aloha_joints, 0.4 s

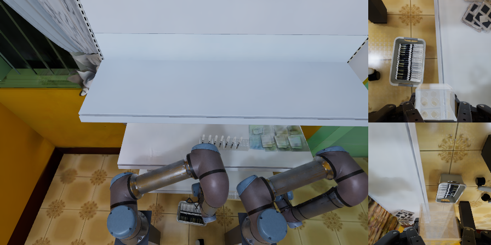R joints 19 -9 124 -156 -71 -168, 255 -362 212, 9 78 -62, -100 6 -7, 58. L joints 14 -20 111 -175 -84 18, 268 -109 218, 8 11 -99, 100 -7 7, 58. Camera -109 29 1656, 57 3 -82, 2 -100 -2
[0.242, -0.348, 1.937, -3.061, -1.462, 0.308, 0.67, 0.325, -0.162, 2.159, -2.724, -1.232, -2.931, 0.67]

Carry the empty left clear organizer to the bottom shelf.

[0.453, -0.053, 1.543, -2.988, -1.481, 0.595, 0.20, 0.538, 0.076, 1.796, -2.698, -1.056, -2.682, 0.21]
